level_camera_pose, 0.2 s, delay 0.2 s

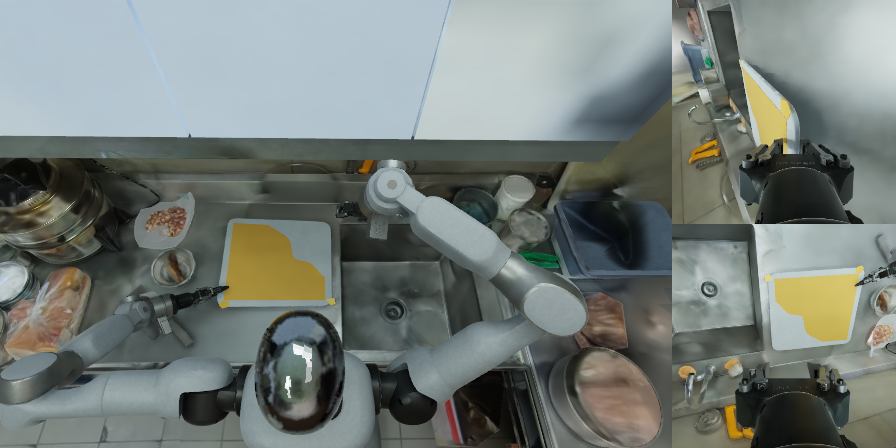R 53 850 531, -25 91 35, -97 -26 0, 60. L -367 1224 463, 75 48 47, -54 84 0, 25. Camera 1279, 2 86 52, 100 -2 0
R513713383475591535403474500060 L408806366575548547446584500025

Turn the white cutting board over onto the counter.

L406812367577543547451587500000
